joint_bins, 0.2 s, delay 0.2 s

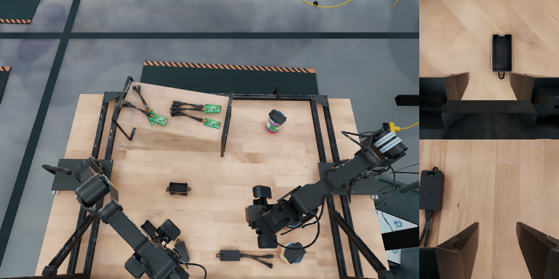R joints 32 95 61 -31 15 26, -163 -114 107, -1 49 -87, 100 4 1, 33. L joints -43 130 101 -85 1 -2, -235 220 59, 27 30 -91, 75 -67 0, 57. Camera -301 31 1027, 42 0 -91, 1 -100 1

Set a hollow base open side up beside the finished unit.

128 128 128 128 128 128 102 133 122 108 143 125 132 177
